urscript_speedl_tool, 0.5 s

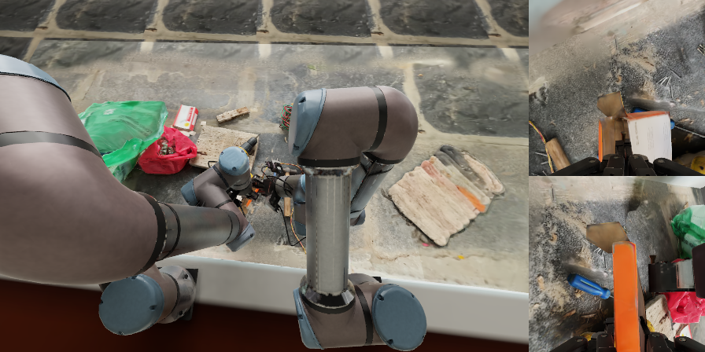R -62 881 294, -68 70 23, -60 -70 38, 27. L -86 835 248, 0 100 -1, -85 0 53, 2. Camera 1067, -1 93 36, 100 1 0

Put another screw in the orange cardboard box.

speedl(in_tool([0.000, 0.000, 0.000, 0.00, 0.00, 0.00]), a=5) # right
rq_move(255) # right
speedl(in_tool([0.001, 0.001, -0.001, 0.00, 0.00, 0.00]), a=5) # left
rq_move(255) # left
